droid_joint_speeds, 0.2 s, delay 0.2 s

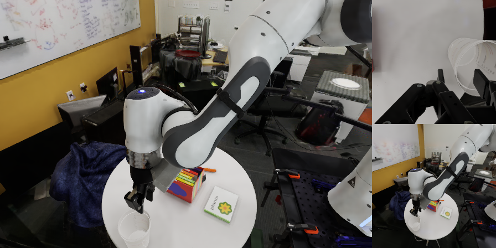R joints -10 41 24 -103 -15 142 33, 649 156 139, 3 12 -99, 25 96 12, 44. Camera 486 473 668, 13 -81 -57, -98 -19 4

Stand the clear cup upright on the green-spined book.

[0.06, 0.10, -0.06, 0.04, 0.00, 0.06, 0.00, 0.50]
